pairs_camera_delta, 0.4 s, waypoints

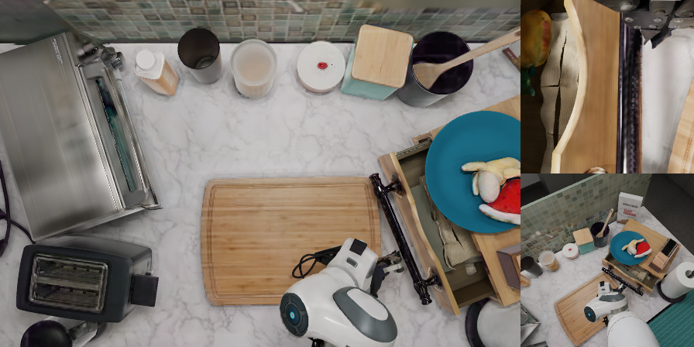R 306 185 976, 65 -13 75, -69 32 66, 0. Camera 1070, -1 -5 -100

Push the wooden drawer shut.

position x=+71 y=-33 z=+12 rotation rx=+2.8 ry=-3.2 rz=-2.7
